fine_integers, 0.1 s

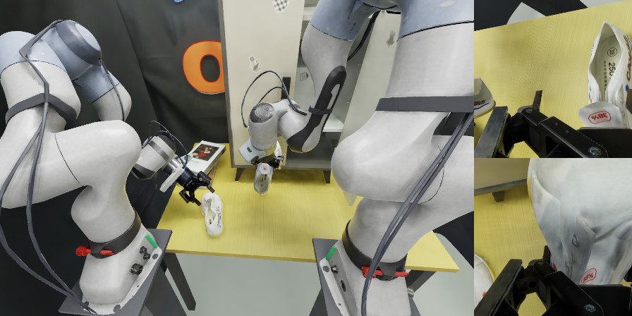R 407 -76 229, 39 -6 -92, -17 -98 -1, 69. L 322 168 120, -31 -71 -63, -23 70 -68, 88. Camera -295 -56 815, 79 11 -60, 10 -99 -5
40722,-7575,22921,30445,-2702,6261,6883,32163,16795,11986,1190,-25285,10857,8800

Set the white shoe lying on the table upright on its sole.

41051,-5799,18480,30511,-621,5839,2942,32238,16769,11942,1240,-25278,10915,8800
